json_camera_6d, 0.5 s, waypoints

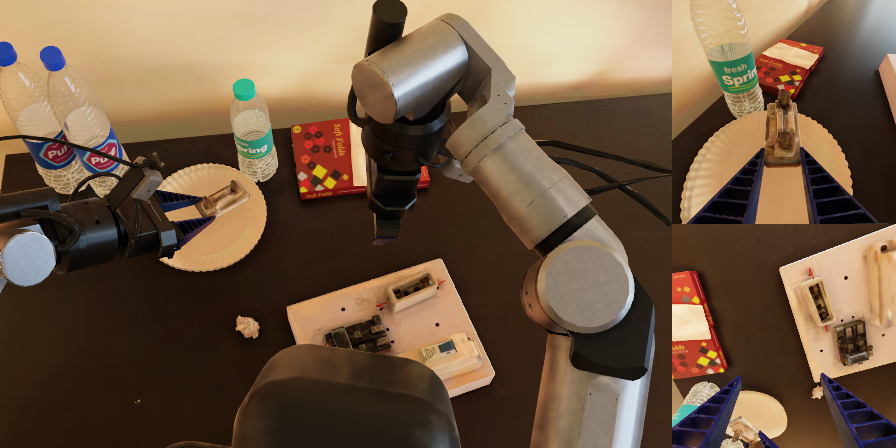R 54 -13 949, -3 49 87, 4 87 -49, 79. L -195 -22 1059, 75 -22 63, 56 72 -41, 36. Camera 994, 0 -49 -87
{"right": {"position": [0.054, -0.013, 0.949], "rotation": [0.999, -0.017, 0.045, 0.037, 0.871, -0.489], "gripper": 0.079}, "left": {"position": [-0.195, -0.022, 1.059], "rotation": [0.362, -0.656, -0.663, 0.560, 0.721, -0.408], "gripper": 0.036}}

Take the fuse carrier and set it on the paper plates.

{"right": {"position": [0.054, -0.013, 0.949], "rotation": [0.999, -0.017, 0.044, 0.037, 0.872, -0.489], "gripper": 0.080}, "left": {"position": [-0.239, -0.017, 1.104], "rotation": [0.319, -0.700, -0.639, 0.683, 0.637, -0.357], "gripper": 0.000}}
